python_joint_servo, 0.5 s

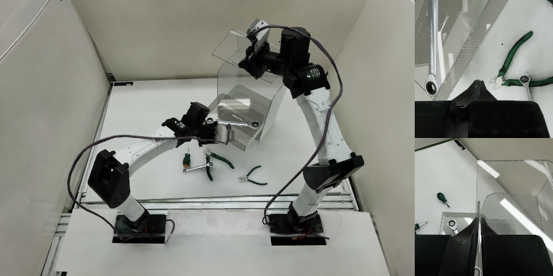R joints 18 99 124 -42 -30 -19, 415 -84 447, 63 73 -25, 77 -61 18, 3. L joints -41 92 72 -29 21 52, 300 3 170, 25 -67 -70, -93 4 -37, 0. Camera -184 13 956, 53 2 -85, 0 -100 -3
right.servo_j([0.314, 1.727, 2.169, -0.731, -0.522, -0.329])
right.gripper.move(0.003)
left.servo_j([-0.709, 1.601, 1.259, -0.501, 0.368, 0.910])
left.gripper.move(0.000)

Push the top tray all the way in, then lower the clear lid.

right.gripper.move(0.000)
left.servo_j([-0.715, 1.720, 1.218, -0.298, 0.400, 0.907])
